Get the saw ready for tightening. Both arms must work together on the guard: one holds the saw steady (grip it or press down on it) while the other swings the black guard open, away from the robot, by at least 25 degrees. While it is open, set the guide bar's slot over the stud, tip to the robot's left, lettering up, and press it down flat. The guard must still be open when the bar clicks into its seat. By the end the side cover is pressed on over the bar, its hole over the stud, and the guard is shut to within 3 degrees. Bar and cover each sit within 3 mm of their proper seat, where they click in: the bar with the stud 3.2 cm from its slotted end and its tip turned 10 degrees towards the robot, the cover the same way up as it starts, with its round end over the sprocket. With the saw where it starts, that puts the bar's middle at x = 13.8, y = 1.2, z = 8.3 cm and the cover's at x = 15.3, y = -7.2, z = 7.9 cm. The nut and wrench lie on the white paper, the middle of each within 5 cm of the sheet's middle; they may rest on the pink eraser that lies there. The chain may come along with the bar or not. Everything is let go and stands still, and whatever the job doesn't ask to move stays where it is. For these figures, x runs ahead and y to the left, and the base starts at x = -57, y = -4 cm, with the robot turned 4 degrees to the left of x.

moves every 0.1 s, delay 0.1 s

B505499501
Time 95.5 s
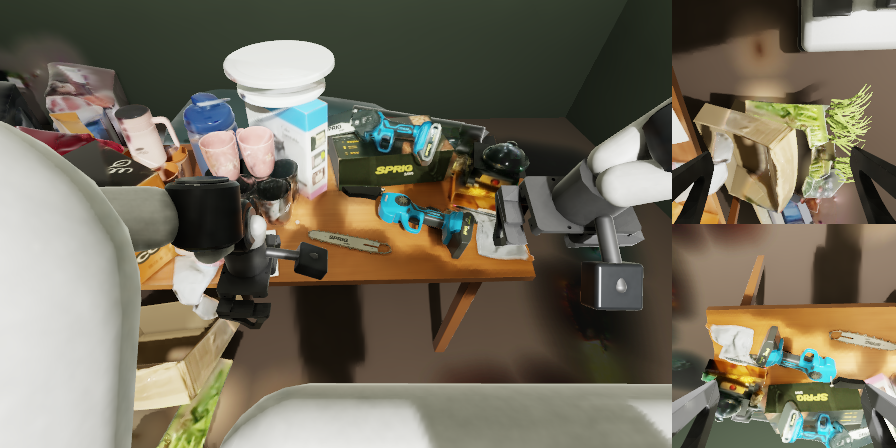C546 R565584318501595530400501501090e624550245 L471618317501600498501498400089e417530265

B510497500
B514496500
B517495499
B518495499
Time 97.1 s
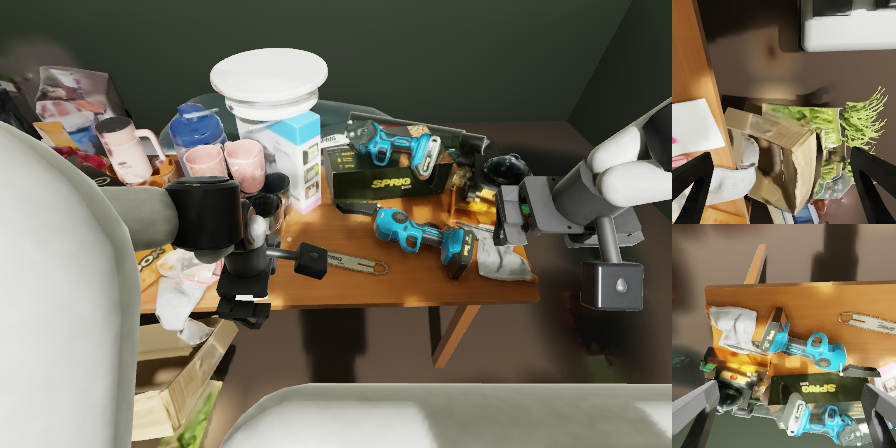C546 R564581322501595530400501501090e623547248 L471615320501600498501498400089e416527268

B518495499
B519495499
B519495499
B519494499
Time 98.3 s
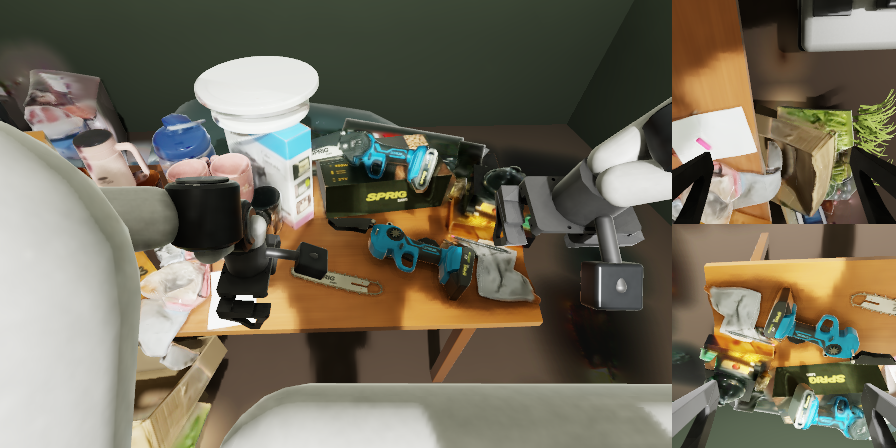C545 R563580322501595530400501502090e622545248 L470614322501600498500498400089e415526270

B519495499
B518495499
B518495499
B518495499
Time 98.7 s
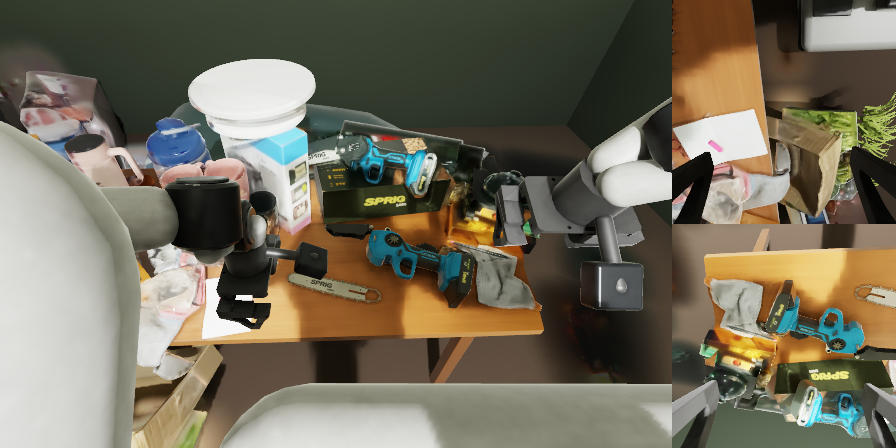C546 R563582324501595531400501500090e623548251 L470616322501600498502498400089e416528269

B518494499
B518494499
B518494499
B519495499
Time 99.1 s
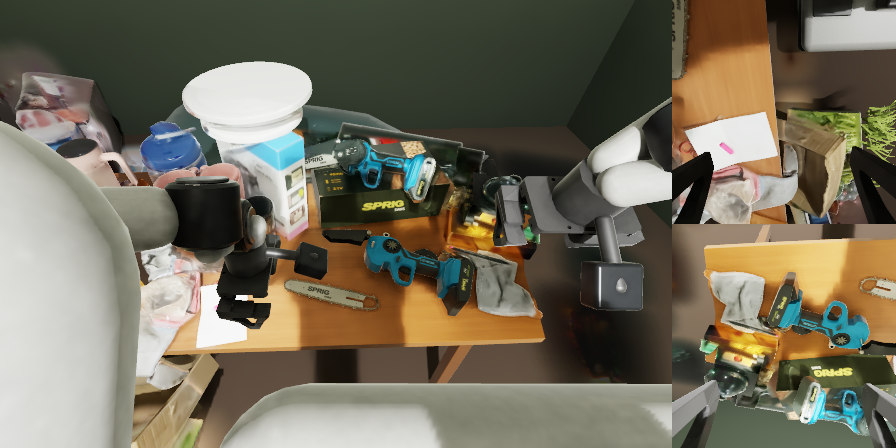C546 R564582325501595530400501501090e623548252 L471617324501600498501498400089e416528271

B519495499
B519495499
B518495499
B518494499
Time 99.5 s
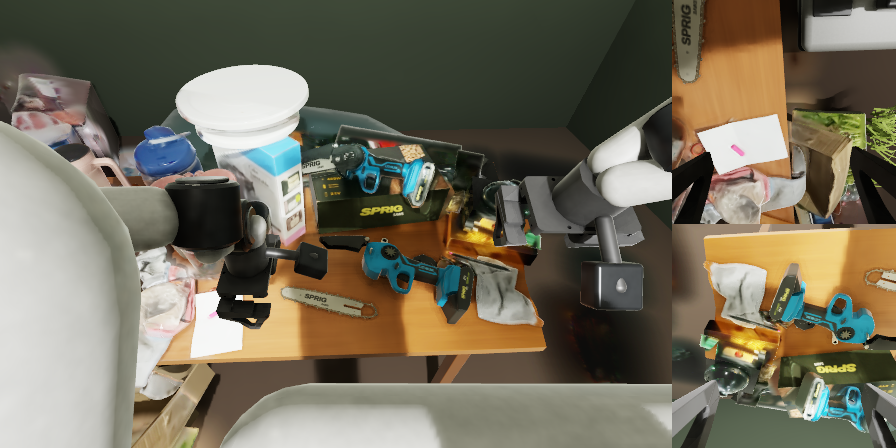C545 R565582322501595530400501502090e624547248 L472616321501600498500498400089e417528269

B518494499
B518494499
B518494499
B518495499
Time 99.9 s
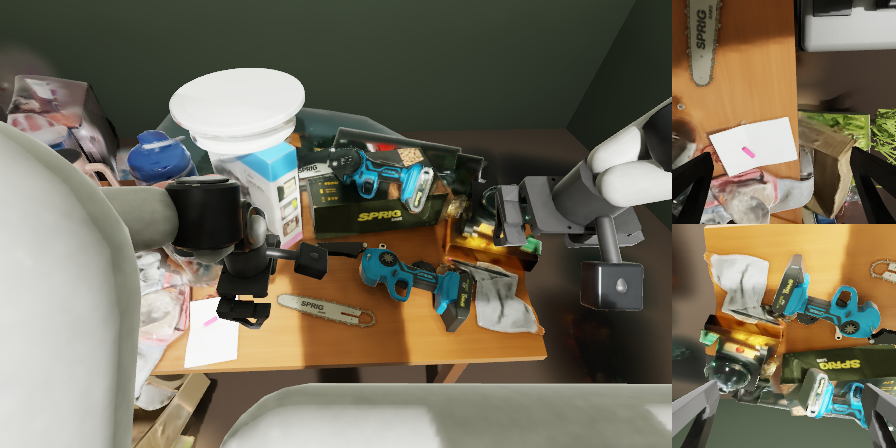C546 R563579318501595530400501502090e622544244 L469613316501600498500498400089e415525264

B518495499
B519495499
B519495499
B519494499
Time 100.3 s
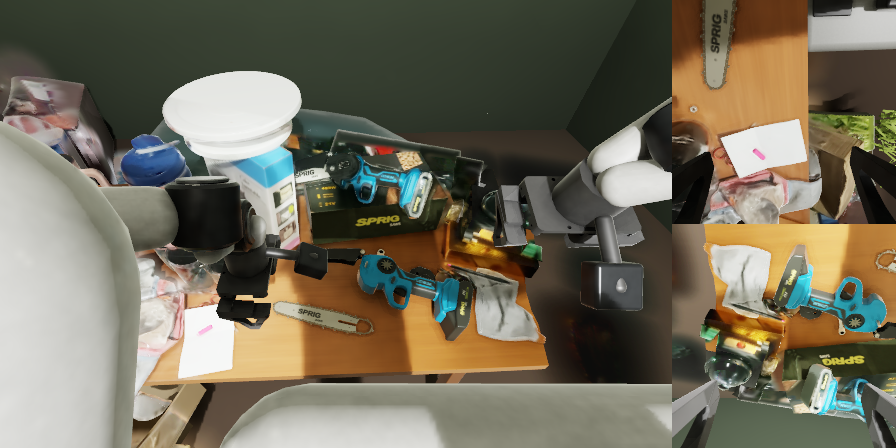C546 R566582319501595530400501502090e625548245 L473617319501600498500498400089e418528267

B518494499
B518494499
B518495499
B518495499
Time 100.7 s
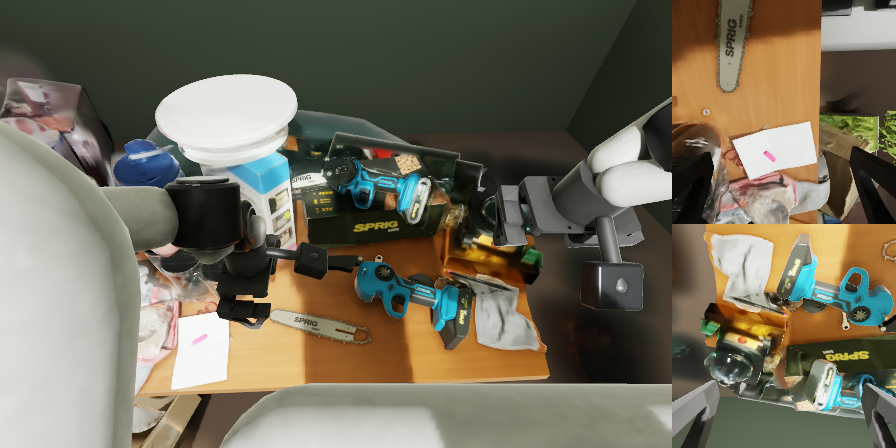C545 R567582322501595530400501501090e626548249 L474616321501600498501498400089e419528269

B518495499
B518495499
B518494498
B519494499
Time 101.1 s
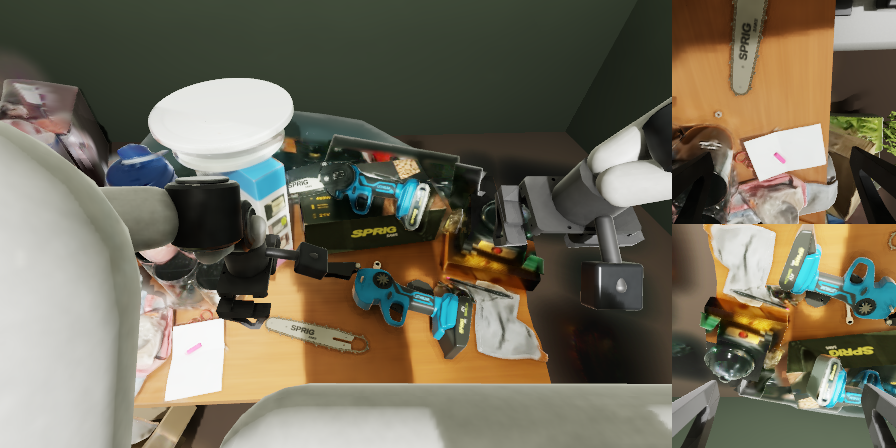C546 R563582324501595531400501501090e623548251 L470616322501600498501498400089e415528270

B519494499
B519495499
B518495499
B518495499
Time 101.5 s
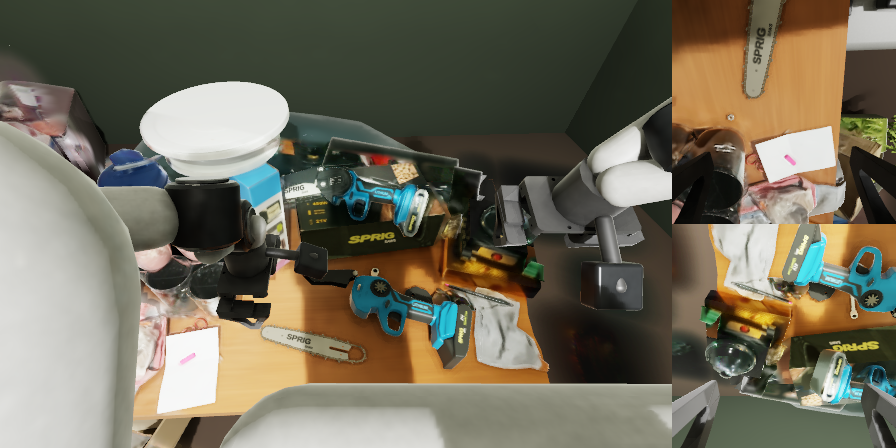C546 R558582323501595530400501502090e617548249 L464616322501600498500498400089e410528270

B518494499
B518494499
B519494499
B519495499
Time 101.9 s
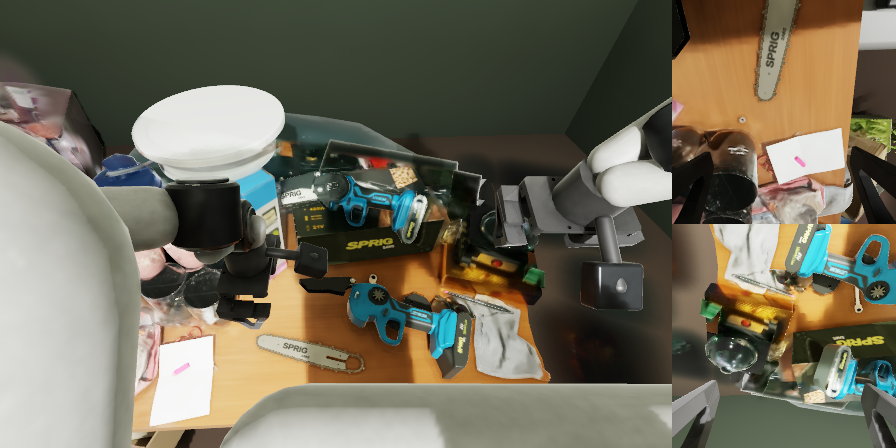C546 R565582326501595530400501502090e624548252 L472616325501600498500498400089e417528273

B519495499
B514496499
B509497499
hold
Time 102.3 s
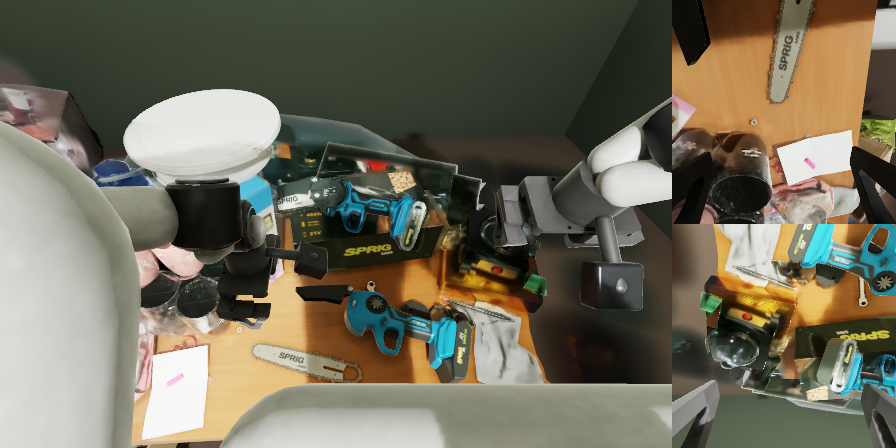C546 R564581323501595530400501502090e623547249 L471615322501600498500498400089e416527270

hold
hold
hold
L505501502500506499460
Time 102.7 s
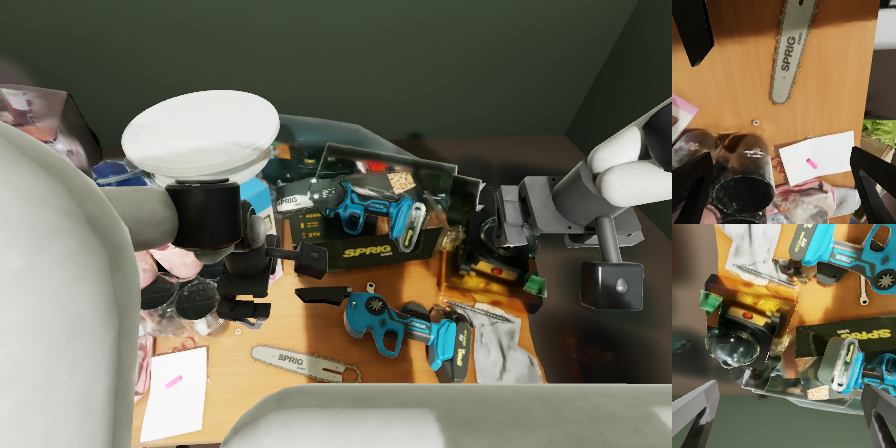C546 R564581323501595530400501502090e623547249 L471615322501600498500498400089e416527270

L511502504501512499460
L522504508501525498460
L533506511501536497474
L540507516502542496490e513503523
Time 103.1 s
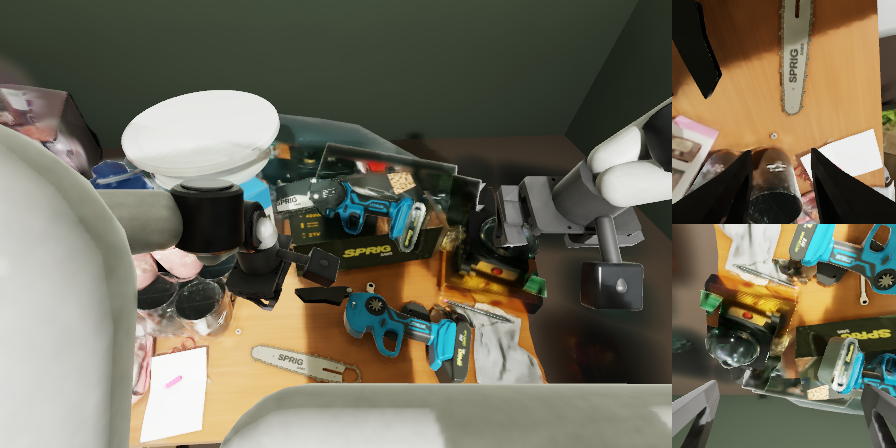C546 R564581323501595530400501502090e623547249 L477616324503600499474500403033e417528272

L542509518502544496500e516507528
L542508526503539497500
L543508529503533497500
L542511533502527498500
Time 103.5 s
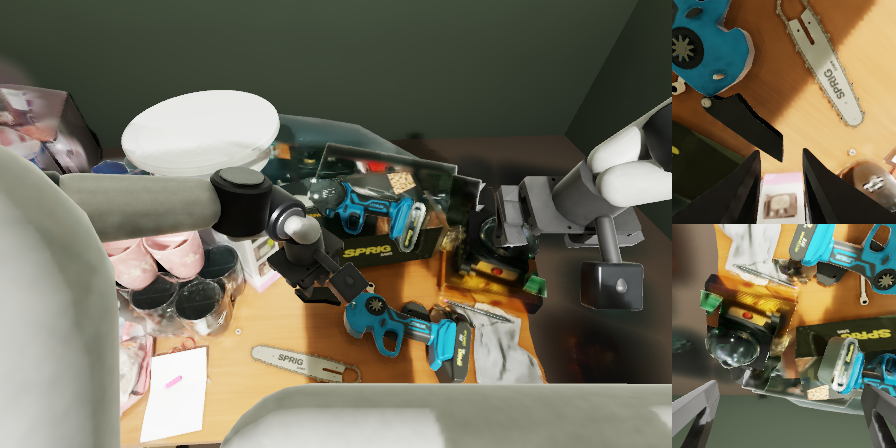C546 R564581323501595530400501502090e623547249 L493620332508600499425506434027e424532283

L541515533500523498500
L541515537500520498500
L542515538501519498500
L535517529501515499500
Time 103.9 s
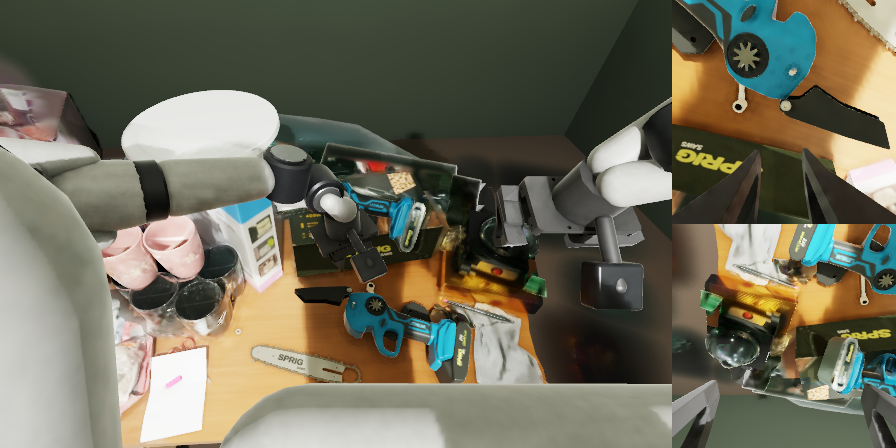C546 R564581323501595530400501502090e623547249 L508626348511599498408509461027e436543296

L527518520500511499500
L515518509499506499500
L507516503
L503509499
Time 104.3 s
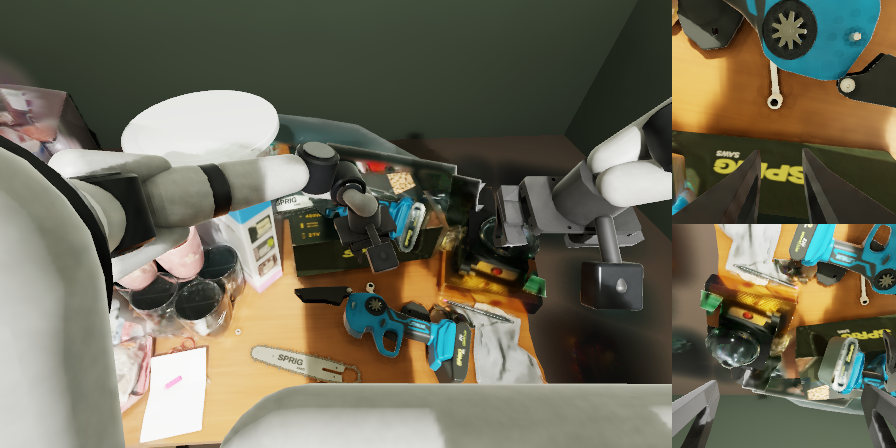C546 R564581323501595530400501502090e623547249 L517632356511599496404509473027e448551303

L501503501
L502500501
L502500501
L502500501
L502500501
hold
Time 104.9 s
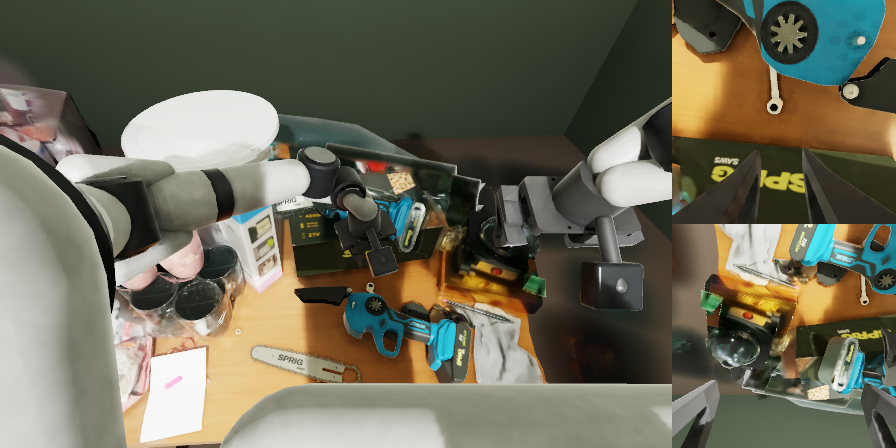C546 R564581323501595530400501502090e623547249 L517634355511599496404510474027e448552303

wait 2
L501509501
L501517502
L502530500
L503536501500499499500
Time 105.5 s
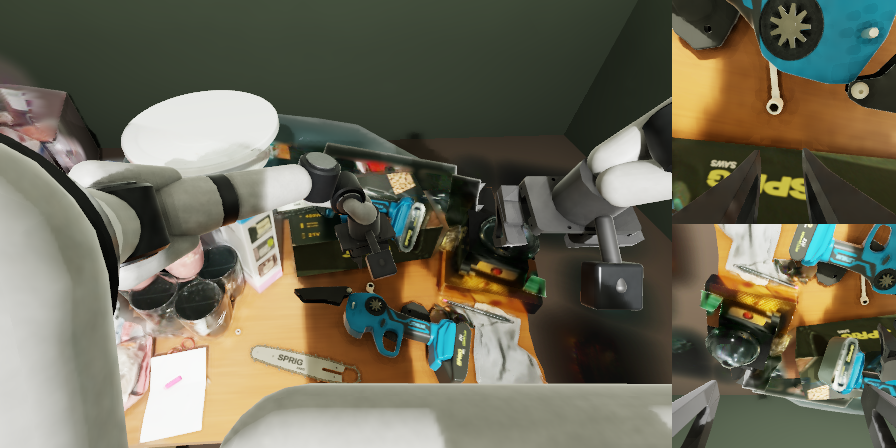C546 R564581323501595530400501502090e623547249 L517639357511599497404510474027e450554303

L505535501
L507531500
L510527501499500500500
L511525501
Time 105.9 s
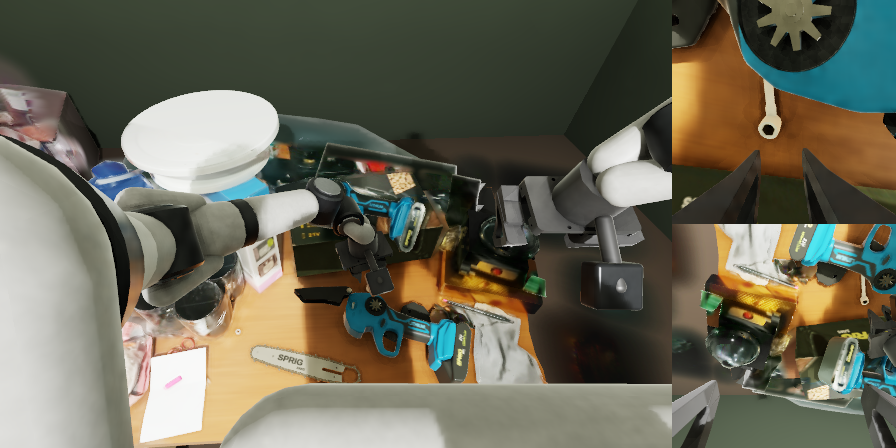C546 R564581323501595530400501502090e623547249 L518653358511599497404510472027e456562304

L509520501
L507516499500501500500
L505512499
L504510499
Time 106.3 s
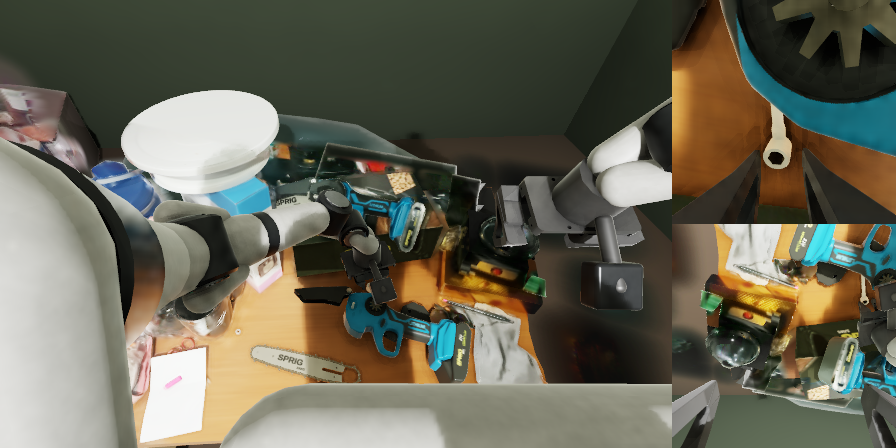C546 R564581323501595530400501502090e623547249 L520661358511599497404509473027e463566304

L502506500
hold
hold
hold
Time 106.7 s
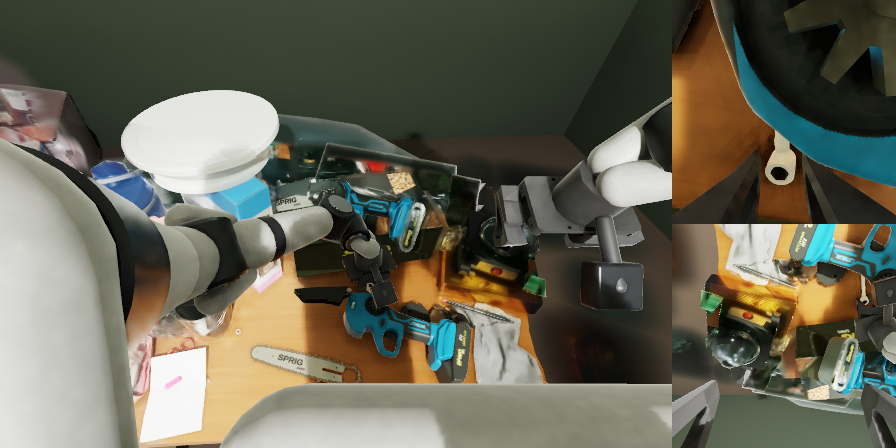C546 R564581323501595530400501502090e623547249 L521663358511599497404510473027e465567304

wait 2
L500499500500500500474
L500500500500500500474
L500499500500500500484
L500499500500500500484
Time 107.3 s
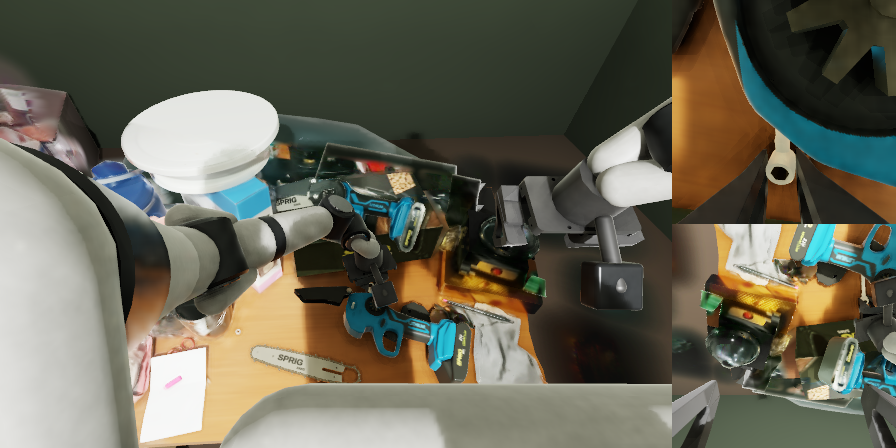C546 R564581323501595530400501502090e623547249 L521663358511599497404510473018e465567304

L500500500500500500484
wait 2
L499499502500495501490
L498499504501491501490
L499496503501489500490
L494497501500488501490
L492488499500488501490
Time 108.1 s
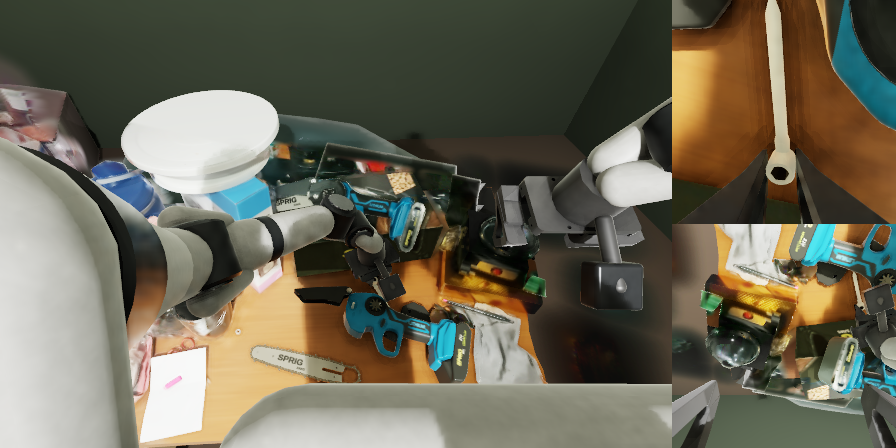C546 R564581323501595530400501502090e623547249 L522660361513599501409512461017e463567304

L493477498501489500490
L492470499502491500490
L489467502502491501490
L490459501501494501490
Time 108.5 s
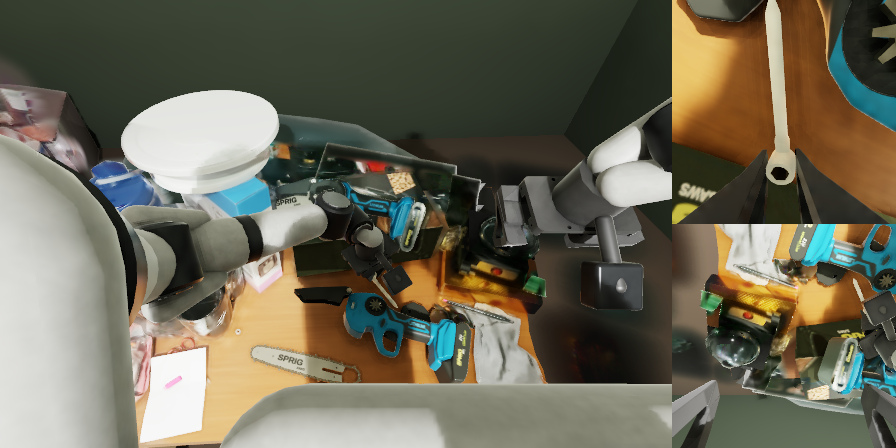C546 R564581323501595530400501502090e623547249 L521651360514599504416514448017e453564301

L490453498501496501490
L479459489501493501490
L469469479500489501490
L452485463497484502490
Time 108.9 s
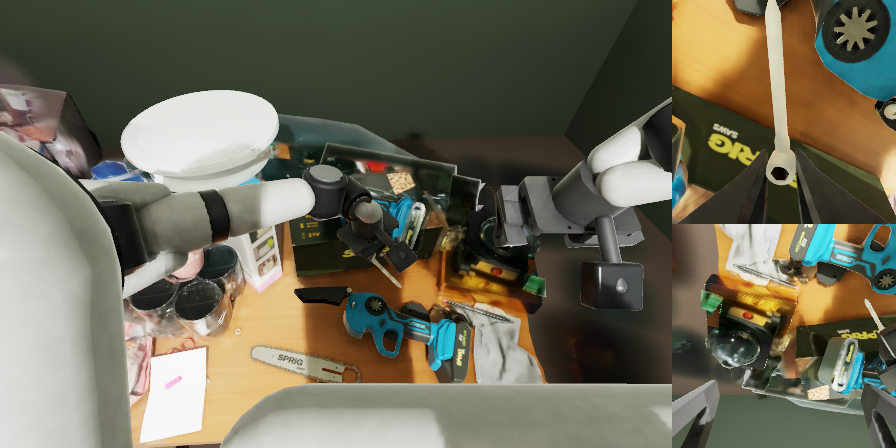C546 R564581323501595530400501502090e623547249 L518633357515599508421517441017e442555298

L443493454497481503490
L439495452498479502490
L441492456499479501490
L440496459498479501490
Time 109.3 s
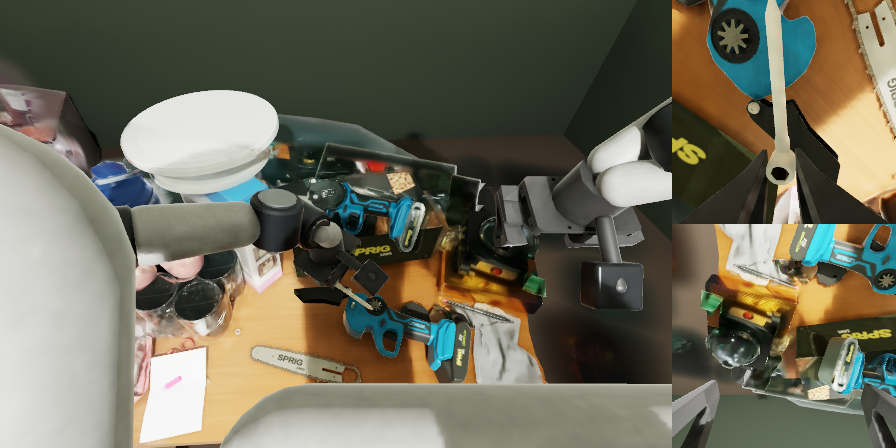C546 R564581323501595530400501502090e623547249 L497630338511599507439512422017e425545285

L439500459498478501490
L436506461498477501490
L436511460497478500490
L435514462497477501490
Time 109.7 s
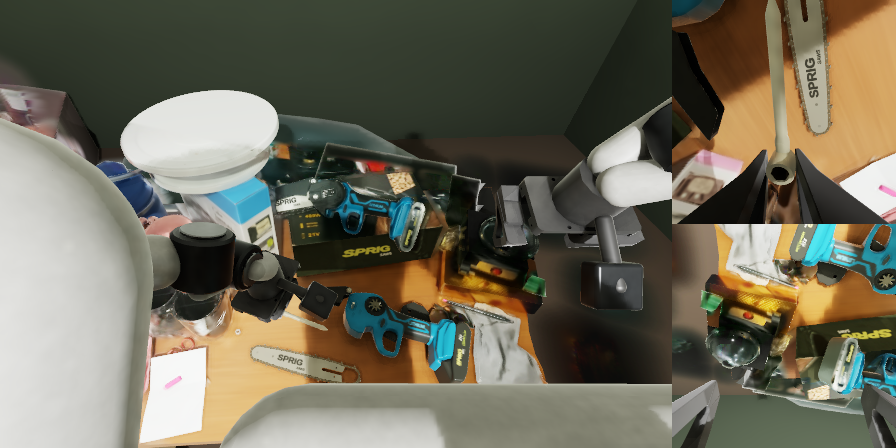C546 R564581323501595530400501502090e623547249 L473630323509599508465511407017e415532268

L435514463497477501490
L436515463497477500490
L435515464498478501490
L436519466498479502490
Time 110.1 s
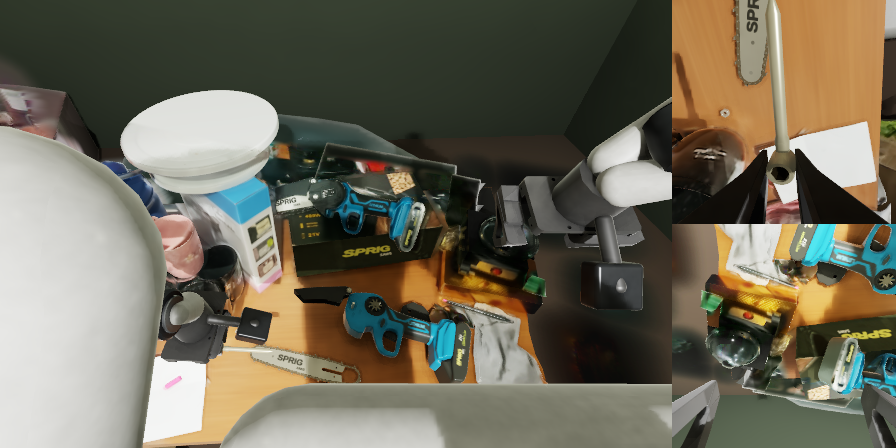C546 R564581323501595530400501502090e623547249 L449635309508599508496509400017e412522255

L442520468497482501490
L456526476498488500490
L465531483499493501490
L476535488499497500490
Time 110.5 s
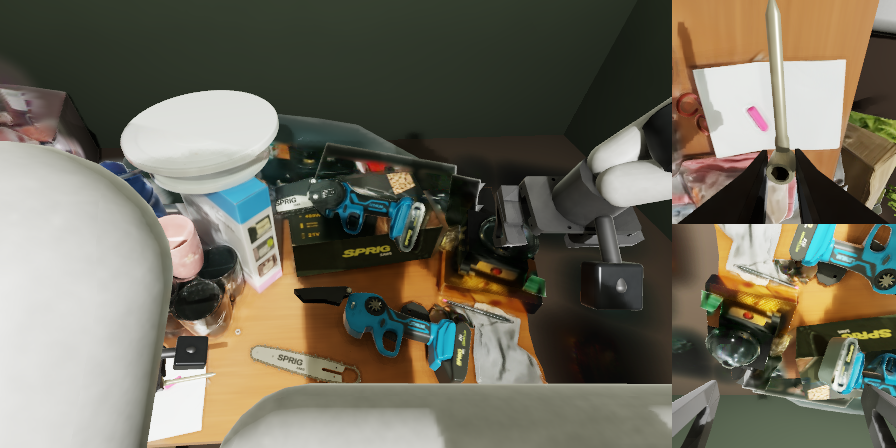C546 R564581323501595530400501502090e623547249 L427644298504600507518507402017e412520251

L485537492
L491529498
L497522498
L501517500
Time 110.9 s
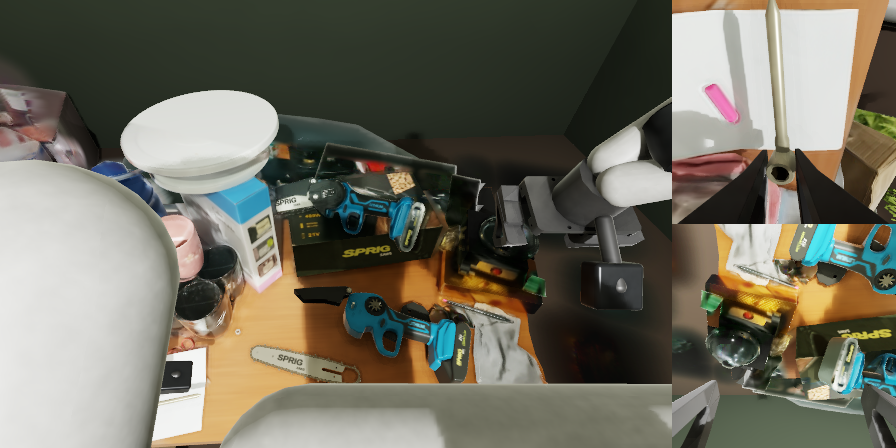C546 R564581323501595530400501502090e623547249 L420657295504600506519505402017e411528255

L501515501
L501509500
L501503500
hold
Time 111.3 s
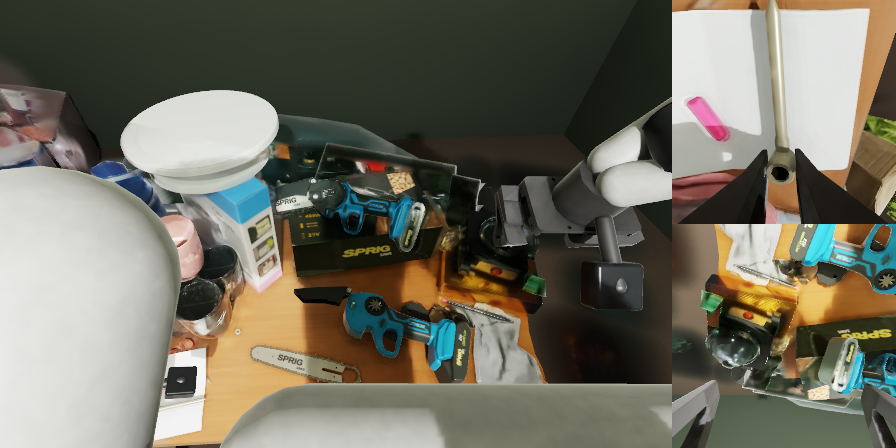C546 R564581323501595530400501502090e623547249 L420661295505600506519505402017e411532257

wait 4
L499501501500500500514
L499501500500500500512
L500500500500500500510
hold
